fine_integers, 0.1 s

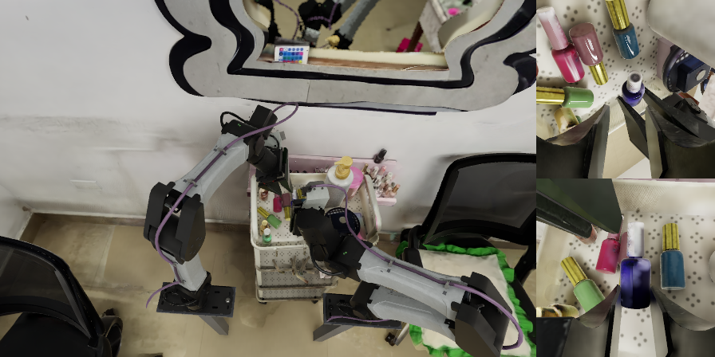R 229 -34 237, 87 27 -40, 24 -96 -13, 26. L 274 6 281, 8 -56 -83, -6 -83 56, 33. Camera -158 41 1016, 53 1 -85, 6 -100 2
22883,-3400,23706,-24377,-2032,-15583,2582,27423,559,28127,25467,-411,1192,3308

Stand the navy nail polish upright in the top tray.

22891,-3388,23735,-24370,-2027,-15586,1310,27240,335,28015,25417,-438,956,3226
